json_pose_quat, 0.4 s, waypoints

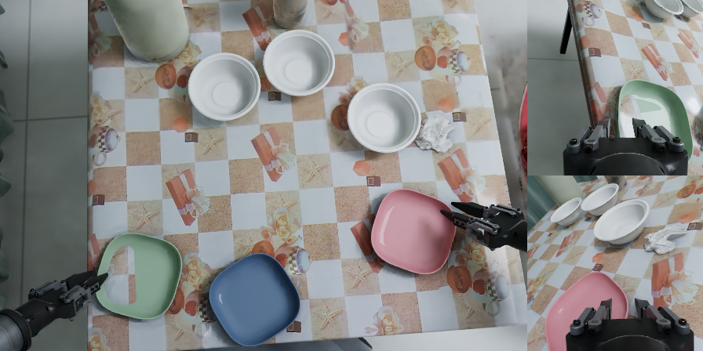R 324 -345 37, 49 62 -61, 45 -79 -43, 33. L 253 295 35, 46 -49 -74, -23 -87 43, 33. Camera 156 7 1062, 24 -2 -97, -7 -100 0
{"right": {"position": [0.324, -0.345, 0.037], "rotation": [0.294, -0.886, -0.146, -0.327], "gripper": 0.033}, "left": {"position": [0.253, 0.295, 0.035], "rotation": [0.245, 0.931, -0.056, 0.264], "gripper": 0.033}}

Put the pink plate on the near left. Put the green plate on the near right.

{"right": {"position": [0.322, -0.342, 0.025], "rotation": [0.295, -0.887, -0.144, -0.325], "gripper": 0.000}, "left": {"position": [0.251, 0.290, 0.023], "rotation": [0.247, 0.931, -0.055, 0.262], "gripper": 0.000}}
